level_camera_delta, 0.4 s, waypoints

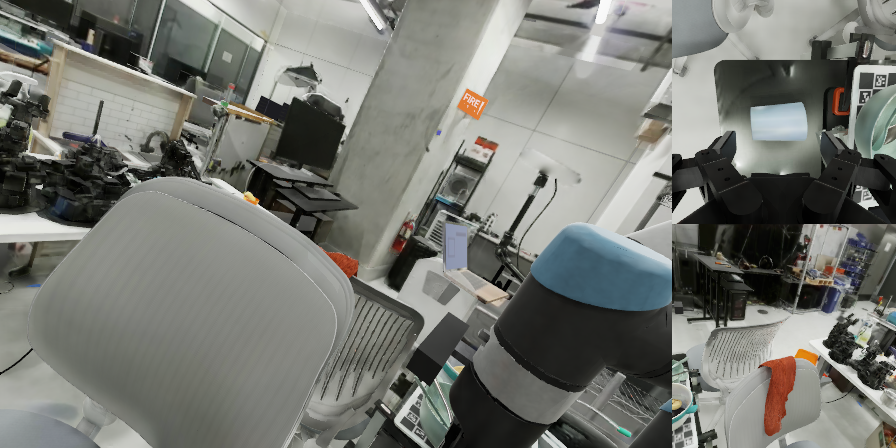R 243 283 263, 9 99 14, 56 -17 81, 76. Camera 520, 11 24 96, 91 -41 0

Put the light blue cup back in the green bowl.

R506521501500499499501
